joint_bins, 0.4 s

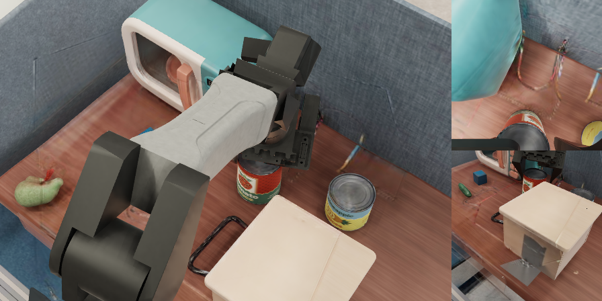R joints 10 108 80 -37 -8 -15, 405 87 66, 40 21 -89, 46 -89 -1, 74. Camera -11 -175 849, 43 34 -84, 62 -78 0

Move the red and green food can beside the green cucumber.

128 129 128 129 128 128 253
